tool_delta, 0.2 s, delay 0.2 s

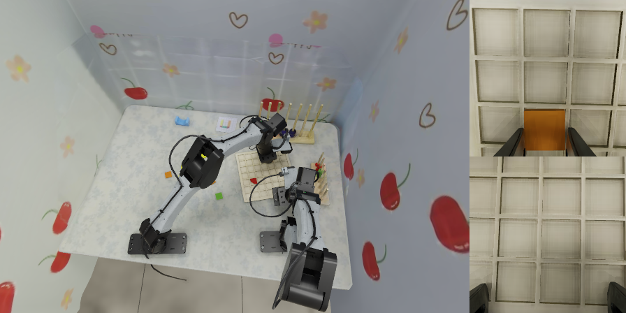R 187 896 356, -12 87 48, 98 3 19, 80. L 134 894 506, 24 97 7, 19 2 -98, 28. Camera 914, -1 87 50, 100 1 0

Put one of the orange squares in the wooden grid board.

R489499503499496501501 L509497471502506501511
